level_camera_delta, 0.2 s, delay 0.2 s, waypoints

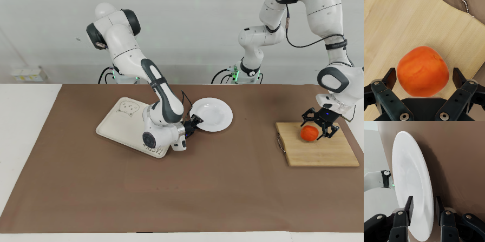R 100 859 599, 63 50 58, -38 86 -34, 36. L 627 833 534, -20 97 -13, -55 0 83, 87. Camera 887, 1 81 58, 100 -1 0

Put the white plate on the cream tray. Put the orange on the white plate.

R497500504498502502501 L497504495501500500500
